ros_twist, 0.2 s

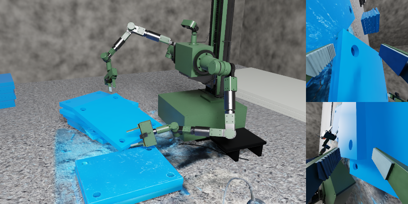R 540 -337 321, 7 75 -66, 35 -63 -69, 63. L 559 279 175, 91 -30 -28, 19 -31 93, 86. Camera 938 1742 965, -32 -88 -34, -94 34 0

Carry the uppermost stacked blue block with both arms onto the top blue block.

right_twist: {linear: {x: -0.018, y: 0.000, z: -0.016}, angular: {x: 0.43, y: 0.11, z: -0.14}}
right_gripper: {position: 0.076}
left_twist: {linear: {x: 0.000, y: 0.000, z: 0.000}, angular: {x: 0.00, y: 0.00, z: 0.00}}
left_gripper: {position: 0.086}
